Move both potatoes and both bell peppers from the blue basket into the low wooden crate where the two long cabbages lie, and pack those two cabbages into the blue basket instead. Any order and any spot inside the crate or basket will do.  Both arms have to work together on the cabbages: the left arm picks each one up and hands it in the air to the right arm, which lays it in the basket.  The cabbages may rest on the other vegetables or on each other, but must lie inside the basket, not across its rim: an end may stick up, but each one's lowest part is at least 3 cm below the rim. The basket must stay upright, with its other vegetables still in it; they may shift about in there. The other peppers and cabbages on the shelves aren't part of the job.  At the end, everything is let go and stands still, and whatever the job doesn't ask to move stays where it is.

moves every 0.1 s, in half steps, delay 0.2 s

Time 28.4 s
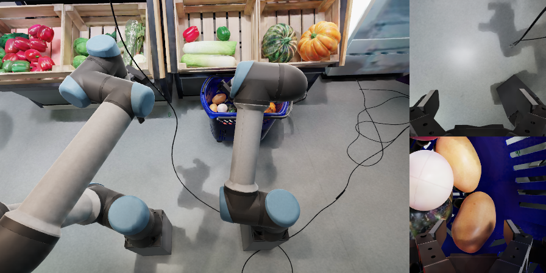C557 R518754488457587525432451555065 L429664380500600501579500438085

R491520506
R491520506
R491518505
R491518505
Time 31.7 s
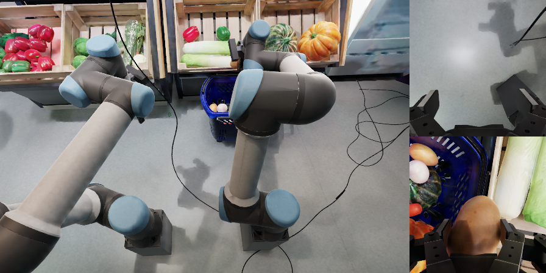C557 R537682486494588548495452588053 L429664380500600501579500438085

R523482599499558498490
R524498601499554498490
R525510599499552498490
R527538592499540498490
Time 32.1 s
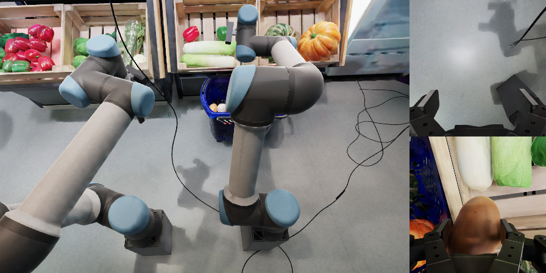C557 R542680504513588547526452584053 L429664380500600501579500438085

R528558586499530498490
R531592575500514500490
R531608568500508500490
R527608555
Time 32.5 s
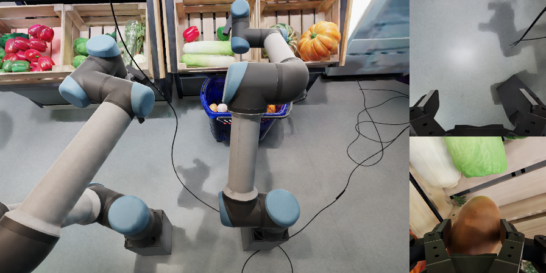C557 R547688518522587544540451578053 L429664380500600501579500438085

R523592548
R519564530
R514546521
R508528514
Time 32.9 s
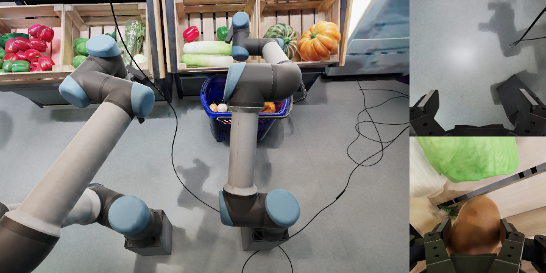C557 R551706527522587543540451578053 L429664380500600501579500438085

R508524512
R504512507500500500514
R503506503500500500510
R501502502500500500510
